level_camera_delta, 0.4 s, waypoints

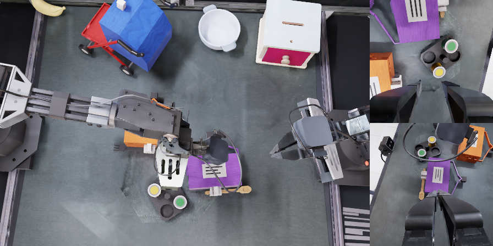R 186 674 120, -70 69 -16, -22 1 98, 0. L -35 789 106, -3 98 -20, -3 -20 -98, 28. Camera 939, 1 97 26, 100 -1 0

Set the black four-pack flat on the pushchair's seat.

L510564442526507521499
